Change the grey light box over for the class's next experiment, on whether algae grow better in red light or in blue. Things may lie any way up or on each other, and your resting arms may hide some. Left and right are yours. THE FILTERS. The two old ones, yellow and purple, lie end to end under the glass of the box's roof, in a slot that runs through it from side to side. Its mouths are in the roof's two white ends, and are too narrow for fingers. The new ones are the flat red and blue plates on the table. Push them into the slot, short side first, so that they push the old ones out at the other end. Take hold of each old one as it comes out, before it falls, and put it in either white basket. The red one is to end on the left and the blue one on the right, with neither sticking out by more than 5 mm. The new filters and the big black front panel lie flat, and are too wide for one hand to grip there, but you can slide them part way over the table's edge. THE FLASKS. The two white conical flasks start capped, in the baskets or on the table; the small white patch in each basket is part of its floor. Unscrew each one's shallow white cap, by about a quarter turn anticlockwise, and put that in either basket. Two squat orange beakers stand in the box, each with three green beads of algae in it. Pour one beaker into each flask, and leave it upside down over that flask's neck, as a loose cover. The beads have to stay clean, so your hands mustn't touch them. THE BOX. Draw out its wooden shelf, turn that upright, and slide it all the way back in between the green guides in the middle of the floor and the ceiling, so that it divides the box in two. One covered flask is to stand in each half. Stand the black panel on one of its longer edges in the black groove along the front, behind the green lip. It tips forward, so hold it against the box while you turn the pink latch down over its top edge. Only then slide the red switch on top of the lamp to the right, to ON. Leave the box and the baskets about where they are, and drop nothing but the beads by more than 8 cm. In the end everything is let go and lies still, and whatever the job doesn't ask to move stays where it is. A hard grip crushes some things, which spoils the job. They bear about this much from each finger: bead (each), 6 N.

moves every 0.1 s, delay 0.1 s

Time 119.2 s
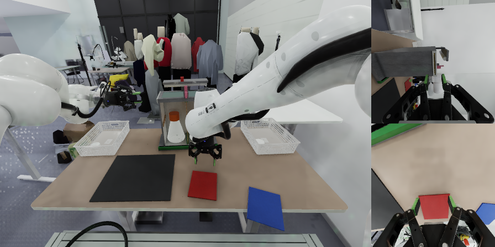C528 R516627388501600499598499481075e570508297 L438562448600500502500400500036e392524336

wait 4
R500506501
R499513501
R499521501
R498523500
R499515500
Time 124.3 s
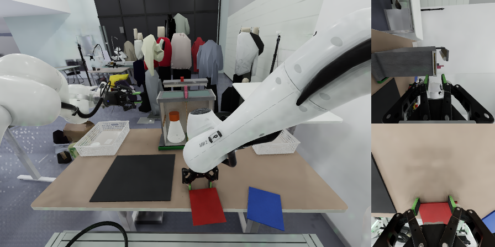C528 R509637363500600500600500509075e574505291 L438562448600500502500400500036e392524337

hold
hold
hold
R500490501501500500482
R500479502501500499482
R503473490505491495485
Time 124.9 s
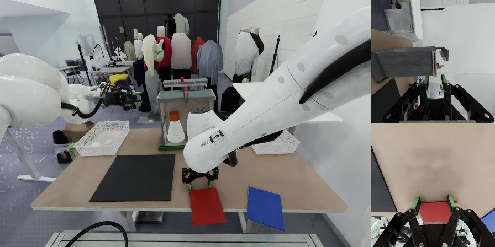C528 R508633363500600501600500509063e577504288 L438562448600500502500400500036e392524337

R505475478510482490494
R504484472515478487500
R506489477517477486500
R506493485517476486500
R505494486517475486500
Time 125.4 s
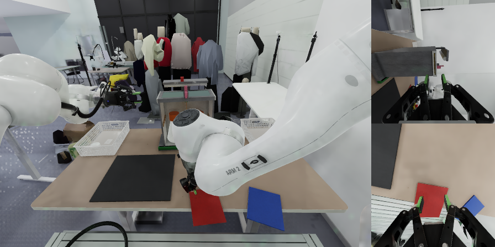C528 R511624352518593533581468548057e588502280 L438562448600500502500400500036e392524337

R505491483517475485500
R504489479517475484500
R503489469516475484500
R503490464515475485500
R504500461514474486500
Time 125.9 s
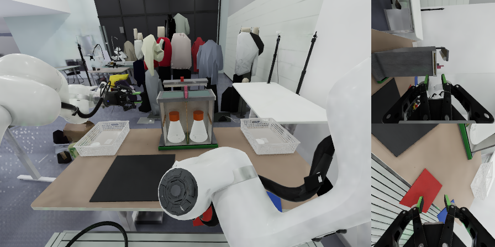C528 R512619339518575564543435563057e593501273 L438562448600500502500400500036e392524337

R504507463514473487500
R504523471515473489500
R504531478515474491500
R503530487511481494500
R500521493507488497500
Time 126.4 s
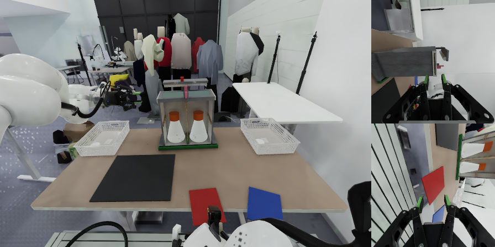C528 R515630324496554584499416554057e593501269 L438562448600500502500400500036e392524337

R497506499503495498500
R500503499
hold
hold
hold
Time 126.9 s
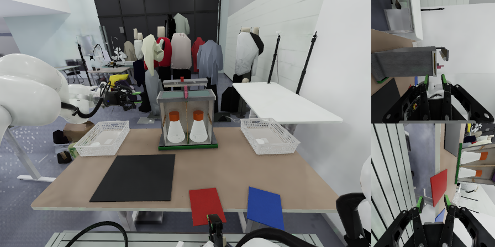C528 R514631324493551585496414551057e588501270 L438562448600500502500400500036e392524337

hold
hold
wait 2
R500502505505500501500
R499503510511500501500
R498506515517500502500
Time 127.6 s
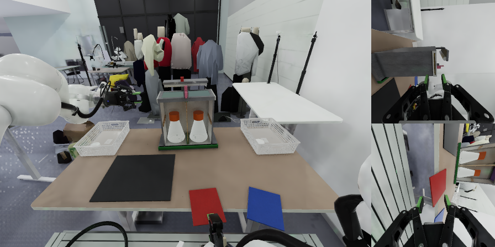C528 R514632326493545589496411545057e581503271 L438562448600500502500400500036e392524337

R496507518519500502500
R496505518520499502500
R496504516519499502500
R496501514517499502500
R497501513516500502500
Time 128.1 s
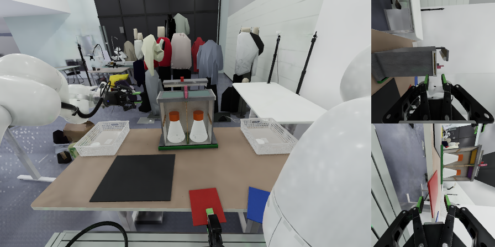C528 R513634335492509599499400509057e553511276 L438562448600500502500400500036e392524337

R497500511511500502500
R497501507508500501500
R498499503503499501500
hold
hold
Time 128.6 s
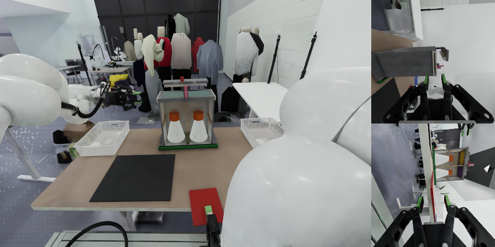C528 R513634337492500600500400500057e542518278 L438562448600500502500400500036e392524337

hold
hold
hold
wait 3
R500500500500500500460
R500500500500500500460
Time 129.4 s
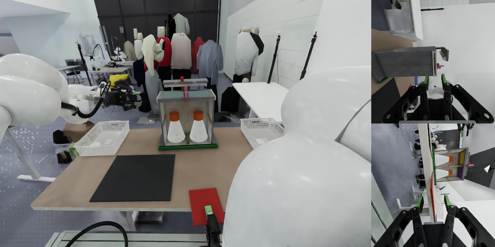C528 R513634338491500600500400500055e543517278 L438562448600500502500400500036e392524337

R500500500500500500460
R500500500500500500460
R500500500500500500464
R500500500500500500473
R500500500500500500482
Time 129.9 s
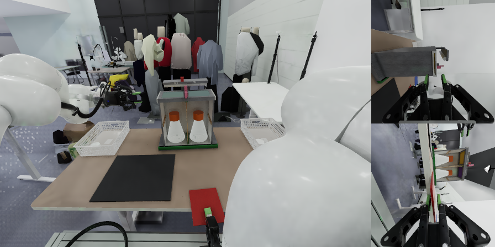C528 R513634338491500600500400500008e543517278 L438562448600500502500400500036e392524337

R500500500500500500492
R500500500500500500495
R500500500500500500495
R500500500500500500495
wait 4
R500491501
R500483503
R501471506499502500495
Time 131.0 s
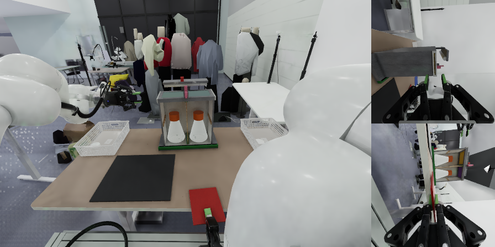C528 R513631338491500600500400500005e548514277 L438562448600500502500400500036e392524337

R502466508498503500495
R506462520492514505495
R510461530486524509495
R511463537478529510495
R514469536475528510495
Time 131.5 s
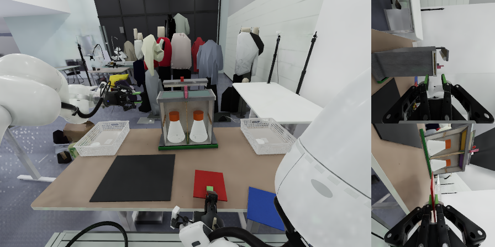C528 R516611350520520596515403517005e573504276 L438562448600500502500400500036e392524337

R521477535472526510495
R523481536470524511495
R526485538469521513495
R528486540468520515495
R529487542469519518495
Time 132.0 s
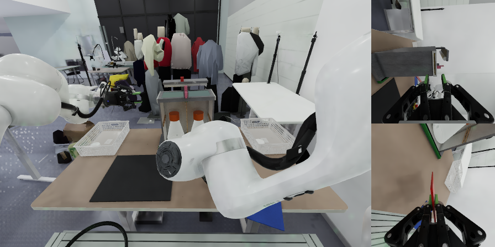C528 R531601370543572555552431550005e591501277 L438562448600500502500400500036e392524337

R529486544470518520495
R529483545472516522495
R528482545474516525495
R526478545477516528495
R525476544479515529495
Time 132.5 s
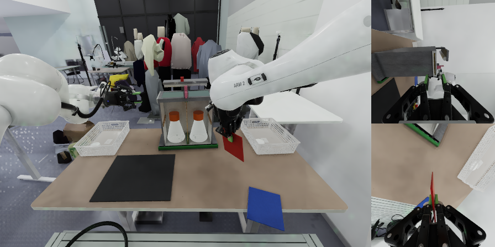C528 R548592394511599502587489547005e590503288 L438562448600500502500400500036e392524337

R523474544483514531495
R521473544485513533495
R520473544488512534495
R519473545490511535495
R515473546492510536495
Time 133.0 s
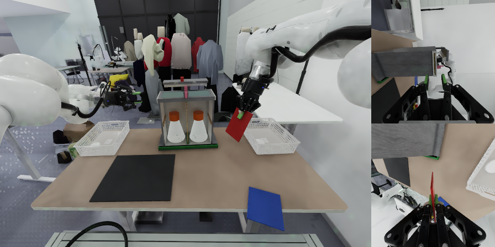C528 R561578416450585483583553519005e585512310 L438562448600500502500400500036e392524337

R514473545494510538495
R512476546495508539495
R510479547496506539495
R505488548496504539495
R502493549496504539495
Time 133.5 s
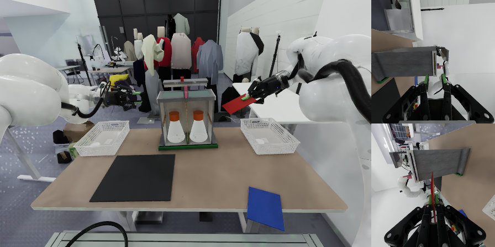C528 R568567440405529490529596503005e595531335 L438562448600500502500400500036e392524337

R488497535497502528495
R477498521499500517495
R474494507500499505495
R486496503
hold
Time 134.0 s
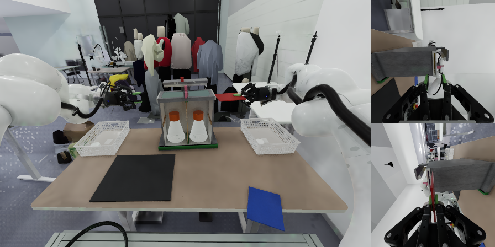C528 R560566451400501491501600500005e602546345 L438562448600500502500400500036e392524337

R502499499
hold
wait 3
R500497499
R500495499501500501495
R499490499
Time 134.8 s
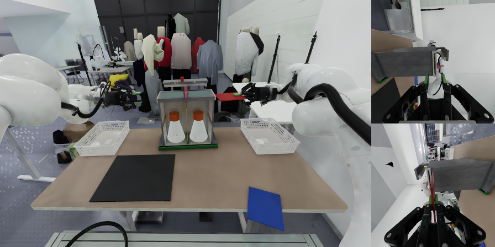C528 R561565451400500491500600500005e601545345 L438562448600500502500400500036e392524337

R498488499501501501495
R496490499
R494494499
R494498500
R496500501
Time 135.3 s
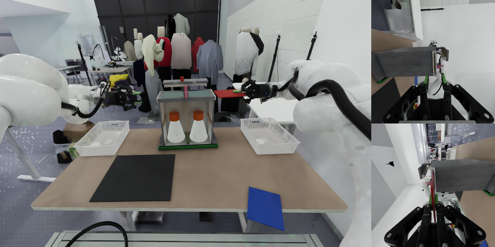C528 R559561450400500492500600501005e601542344 L438562448600500502500400500036e392524337

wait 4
R498500500 L502500500
R498500500500501500495 L505500500
R497500500 L507500500
R497500500 L508500501
R497501500 L506500501
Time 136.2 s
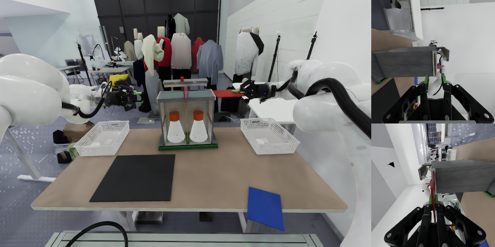C528 R558561450400499493499600501005e600541343 L441563448600500502500400500036e392524336

R498501500 L506499500
R498501500 L507499500
R498500500 L507499500
R497500500 L507499501
R496500500 L506499500
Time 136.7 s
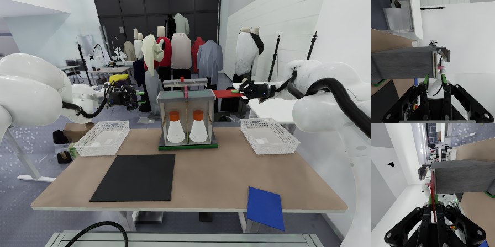C528 R557561450400500493500600501005e599541343 L444563448600500502500400500036e393524336

R496500500 L506499500
R498500500 L506499500
R498500499500501500495 L507499500
R498500499 L506499500
R497500499500502500495 L507500501
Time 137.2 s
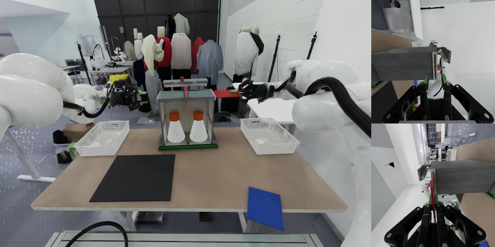C528 R555561450400499494499600501005e599540342 L447563448600500501500400500036e394524336

R497500500 L507500501500500499500
R497500500500502500495 L506499500
R497500499 L506500501
R496500498500502499495 L506500501
R496500498 L507500501
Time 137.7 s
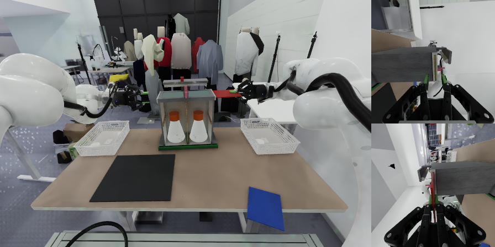C528 R554561450400499496499600501005e597537341 L450563448600499501499400500036e395524336

R496500498500502499495 L507499501
R496501498500502500495 L507499501
R497501498 L506499501
R495501499500501500495 L505499501
R494501499501502500495 L503499501
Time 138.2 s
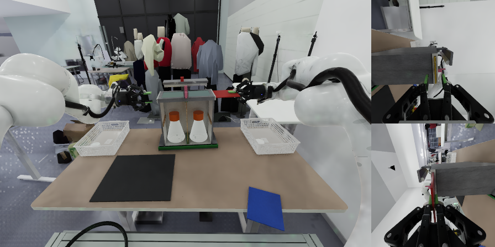C528 R552561449400500499500600501005e595534338 L453563448600499501499400500036e395524336

R495500499 L502499500
R494500499
R494500500
R494500500
R493500501
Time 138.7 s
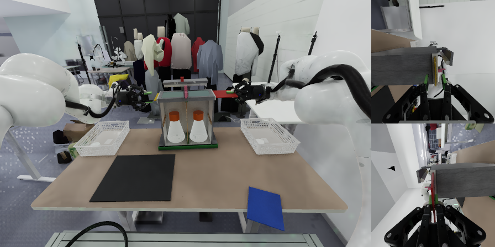C528 R549561449400500500500600502005e594532337 L453563448600500501500400500036e396524336

R493500500
R493500500
R493500500
R494500501
R494500501
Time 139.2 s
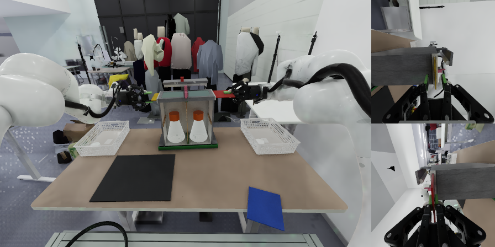C528 R546561449400500500500600502005e593531337 L453562448600499501499400500036e396524336

R494500500
R493500500
R493500500
R493500500
R493500500
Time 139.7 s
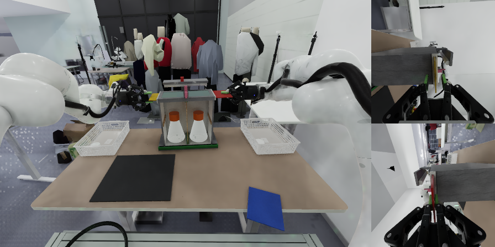C528 R543562449400500500500600502005e592531336 L453562448600499502499400500036e396524335

R494499500
R493499500
R493499500
R494500500
R494500500
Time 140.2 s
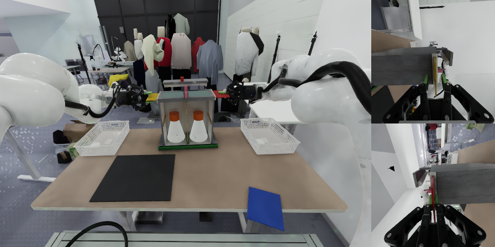C528 R539561449400500500500600502005e590530336 L453562448600499502499400500036e396524335

R493500500
R493500500
R493500500
R494499500
R494499500
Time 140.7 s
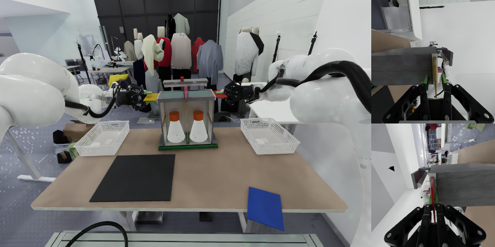C528 R536562449400500500500600502005e589530335 L453562448600499502499400500036e396524335

R495499500
R496500500
hold
hold
hold
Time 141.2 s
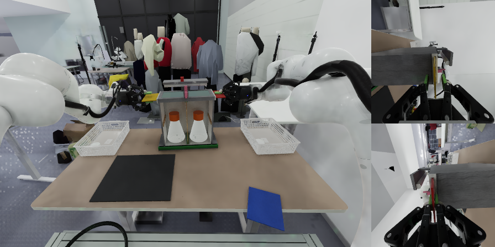C528 R535562449400500500500600502005e589530335 L453562448600499502499400500036e396524335

hold
R500499500500500500514 L500500500501500500464
R500500500500500500513 L500500500501500500464
R500500500500500500512 L500500500500500500468
L500500500500500500477
